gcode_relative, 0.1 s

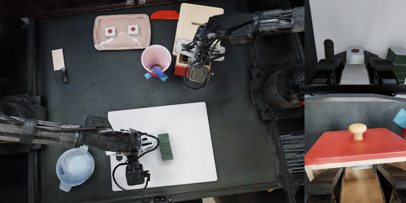R 146 -172 54, 2 6 -100, 30 95 6, 45. L -108 61 41, 0 0 -100, 7 -100 0, 35. Camera -111 -7 714, 19 -1 -98, -12 -99 -1

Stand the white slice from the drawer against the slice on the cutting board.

T1 G91 G1 X0.1 Y-0.6 Z-1.0 A-0.6 B0.1 C0.0 S46.2
T2 G91 G1 X0.0 Y0.0 Z0.0 A0.0 B0.0 C0.0 S0.0
